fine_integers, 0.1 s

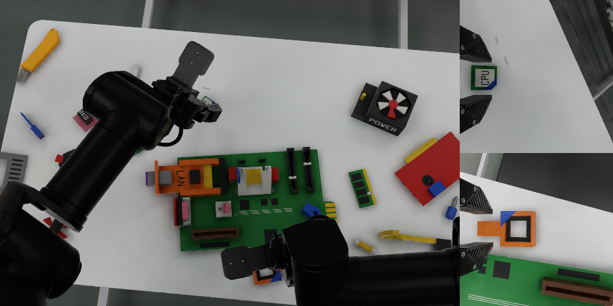R 271 -60 46, 1 0 -100, 96 29 0, 38. L 590 141 48, 44 -26 -86, -50 -87 0, 45. Camera 128 38 1158, 31 3 -95, 10 -99 0
27080,-6035,4639,18720,25168,34,3831,59010,14141,4815,28067,-7500,7581,4457

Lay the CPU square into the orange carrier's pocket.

27105,-6150,5459,18733,25160,8,3933,59007,14141,4814,28057,-7490,7579,4392
